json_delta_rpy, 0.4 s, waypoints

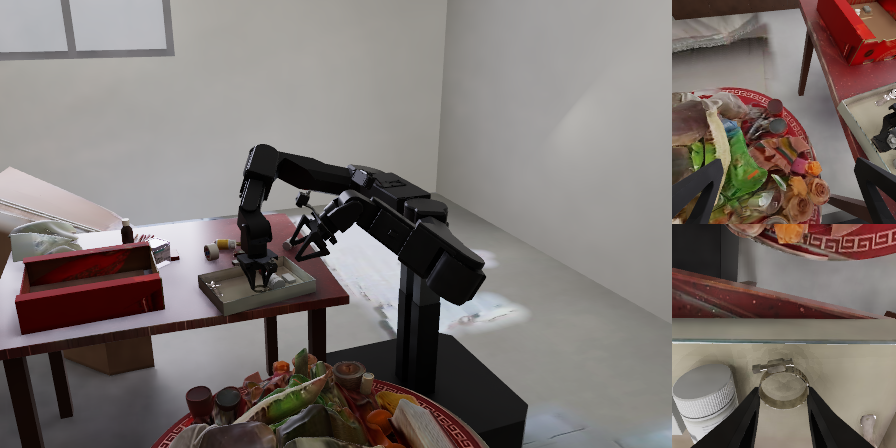R 554 43 56, 0 0 -100, 98 18 0, 36. L 511 291 256, 78 -14 -61, -17 -98 0, 99. Base. Camera 901 1557 803, -34 -88 -34, -93 36 0

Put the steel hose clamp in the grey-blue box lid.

{"right": {"position": {"x": 2.5, "y": 3.5, "z": -10.2}, "rotation": {"roll": 0.2, "pitch": -0.4, "yaw": -0.5}, "grip": 0.00}, "left": {"position": {"x": 0.0, "y": 0.0, "z": -0.1}, "rotation": {"roll": 0.1, "pitch": -0.1, "yaw": 0.0}}}
